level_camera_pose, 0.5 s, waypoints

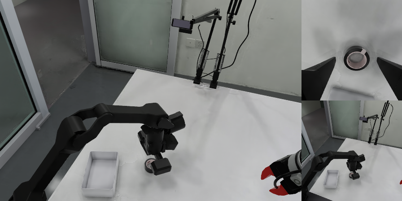R 26 780 552, -2 100 -1, 34 0 -94, 86. Camera 809, 2 65 76, 100 -3 0
R507695388498600499534500406086

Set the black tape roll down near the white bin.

R507698388498600499534500406032
